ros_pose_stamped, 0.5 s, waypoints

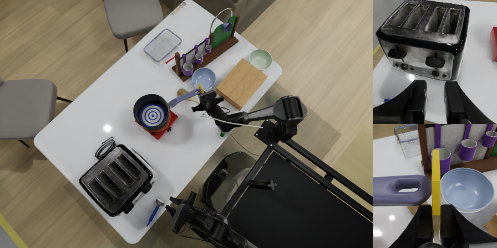R 412 -127 163, 77 -38 -52, -45 -89 -1, 5. L 203 334 239, 82 22 -53, 21 -97 -9, 17. Camera 216 227 1154, 16 -19 -97, -77 -64 0
right_pose: {position: {x: 0.4120, y: -0.1273, z: 0.1627}, orientation: {x: 0.847, y: -0.204, z: 0.479, w: 0.109}}
right_gripper: {position: 0.0050}
left_pose: {position: {x: 0.2034, y: 0.3343, z: 0.2385}, orientation: {x: -0.872, y: -0.072, z: -0.476, w: 0.089}}
left_gripper: {position: 0.0170}

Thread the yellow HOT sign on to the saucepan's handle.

right_pose: {position: {x: 0.4243, y: -0.1030, z: 0.1656}, orientation: {x: 0.848, y: -0.202, z: 0.479, w: 0.106}}
right_gripper: {position: 0.0000}
left_gripper: {position: 0.0168}
